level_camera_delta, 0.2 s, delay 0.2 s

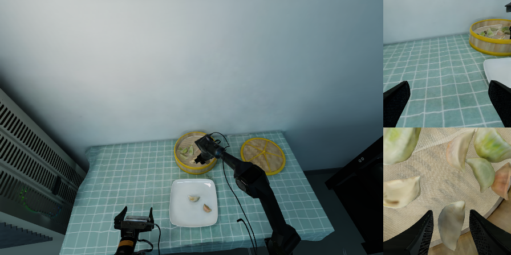R 62 903 541, 6 98 21, 86 -15 49, 45. L -245 801 237, 1 34 94, 100 9 -4, 99. Camera 953, -2 75 66, 100 3 0

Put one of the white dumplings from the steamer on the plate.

R498507498498499500499 L500500500
